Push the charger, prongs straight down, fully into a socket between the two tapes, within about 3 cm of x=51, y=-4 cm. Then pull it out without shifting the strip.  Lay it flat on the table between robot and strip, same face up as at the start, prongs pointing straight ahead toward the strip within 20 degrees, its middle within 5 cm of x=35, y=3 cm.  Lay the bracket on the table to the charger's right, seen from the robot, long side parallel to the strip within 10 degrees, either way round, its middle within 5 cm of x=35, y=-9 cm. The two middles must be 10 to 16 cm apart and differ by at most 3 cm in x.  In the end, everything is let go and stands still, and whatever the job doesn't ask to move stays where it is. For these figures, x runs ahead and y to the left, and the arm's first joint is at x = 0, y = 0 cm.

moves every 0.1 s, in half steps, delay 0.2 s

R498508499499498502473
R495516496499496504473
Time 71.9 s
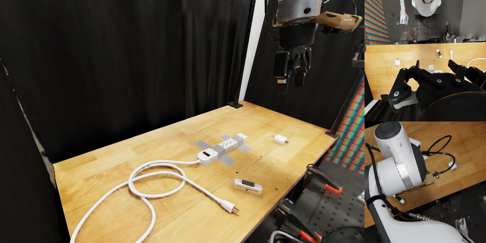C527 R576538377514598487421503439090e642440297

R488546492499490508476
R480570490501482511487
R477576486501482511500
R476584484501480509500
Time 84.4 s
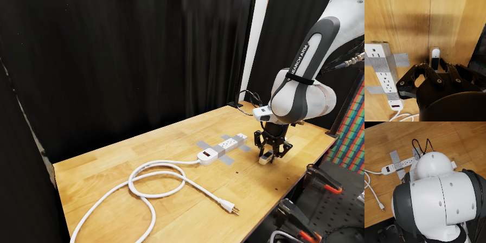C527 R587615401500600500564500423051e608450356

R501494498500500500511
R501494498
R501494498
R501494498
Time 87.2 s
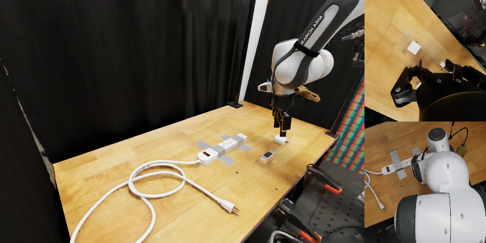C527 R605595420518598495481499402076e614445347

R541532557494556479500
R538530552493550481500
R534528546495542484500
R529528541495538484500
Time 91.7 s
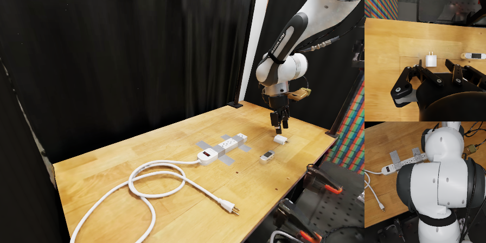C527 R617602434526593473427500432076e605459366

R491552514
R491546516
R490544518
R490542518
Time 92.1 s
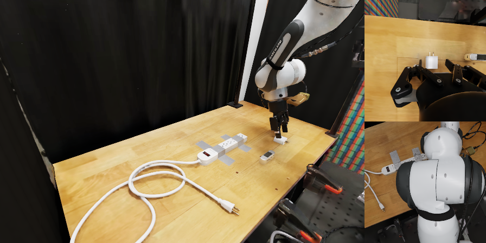C527 R617607433527592472428501431076e604461368

R488544519
R488540519503502505500
R488534519503504505500
R490528520503504505500
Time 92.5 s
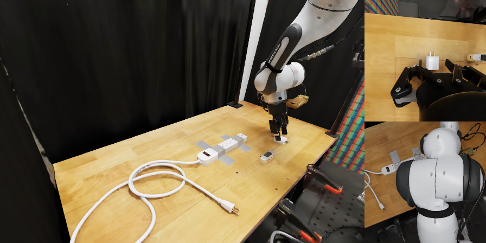C527 R617610433528592473428501431076e603462369

R489526522503504505500
R489524522502504507500
R489524522502504507500
R492522518
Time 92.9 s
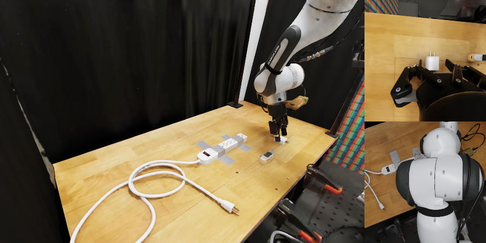C527 R617611433528592473428501431076e603463370

R496518511
R498510506
R497504501
hold
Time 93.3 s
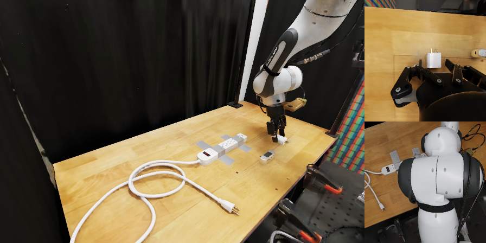C527 R616614435525593473426500433076e603465372

R498494499
R501494498
R501494496
R501496496
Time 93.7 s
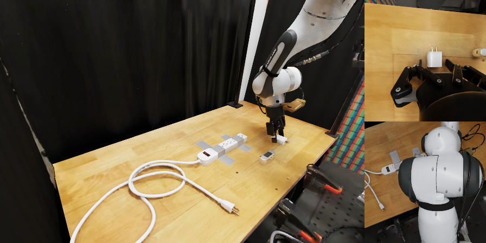C527 R616615436525593473427500432076e603466373

R501496496
R501496496
R501496496
R501496496
R501496496
R501496496
R501496496
R501496496
R502496494
R502498494
R501498496
hold
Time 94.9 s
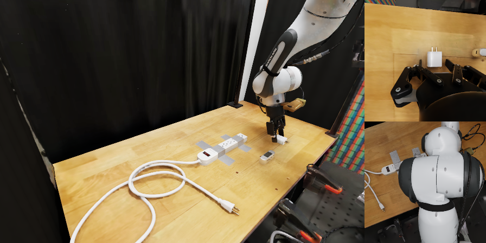C527 R616614436525593473427500432076e603466372

hold
hold
R500500500501498498460
R500500500501500498460
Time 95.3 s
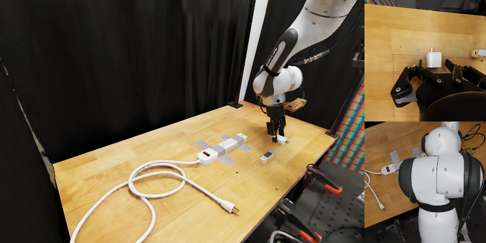C527 R616614435524593473427500432076e603465372

R500500500501500498460
R500500500501500498460
R500500500501500498460
R500500500501500498460
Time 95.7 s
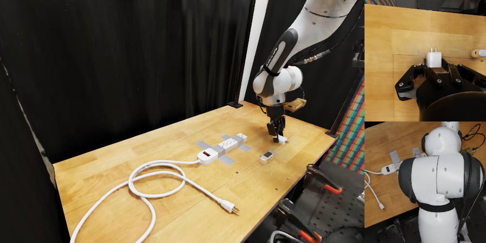C527 R616614435524593473427500432048e603465372

R500500500501500498460
R500500500501500498460
hold
hold
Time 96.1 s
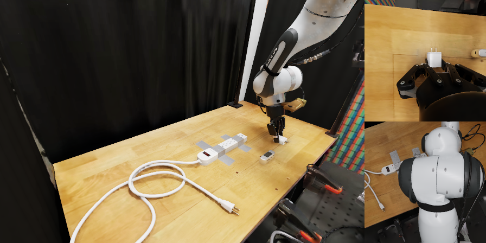C527 R616614435524593473427500432043e603465372

hold
hold
hold
hold
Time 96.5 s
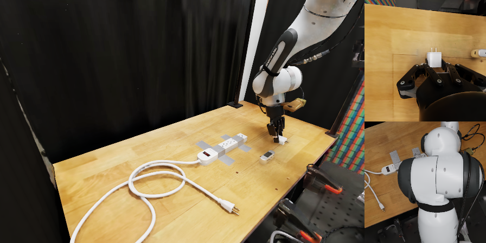C527 R616614435525593473427500432043e603465372

R501488503
R501476503
R492452499503494505490
R482432496505488510490
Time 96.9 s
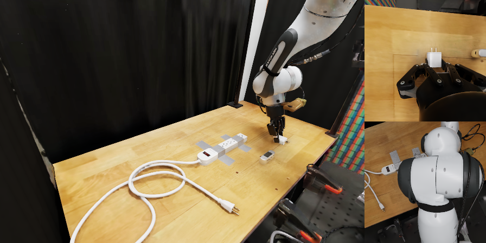C527 R616614435525593473427500432043e603465372

R468422488511478518490
R457420482515470526490
R450424478519464531490
R445430474521462534490
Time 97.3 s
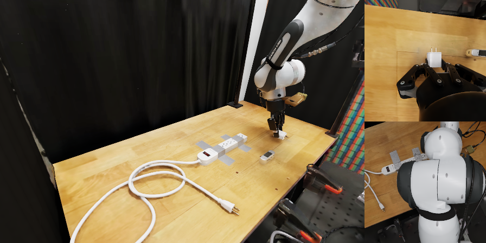C527 R614606437523595478430500428043e605460367

R443434474522460536490
R443434476521460538490
R444436478521460540490
R447436481521460540490
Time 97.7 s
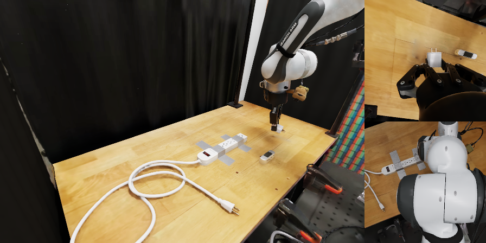C527 R606597434512599491445499417043e611450357

R447444483519462540490
R448454486516462541490
R447468488516460541490
R446478491515460540490
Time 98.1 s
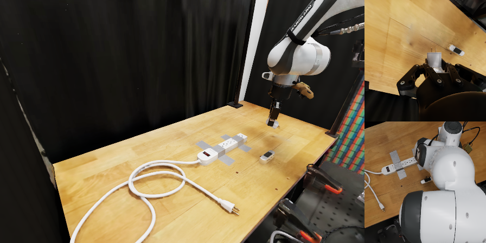C527 R597589431494600500461498408043e616444348

R447484494515460540490
R447488496513462540490
R445488495510462541490
R441486494506460542490
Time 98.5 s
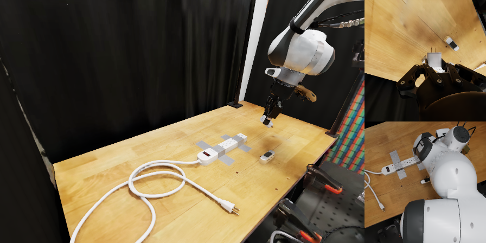C527 R588587428474596502480497402043e618443344

R438484497503460543490
R434482504500460546490
R431484507500462546490
R429490511499462548490
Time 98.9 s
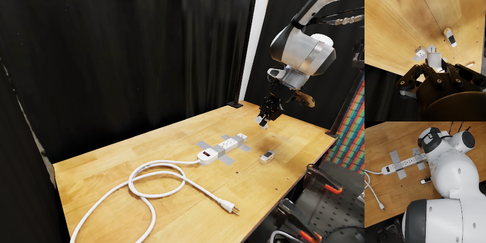C527 R581586424457590497499496400043e619443345

R429494513498462547490
R428496515498462547490
R428494517495462549490
R428494517493464548490
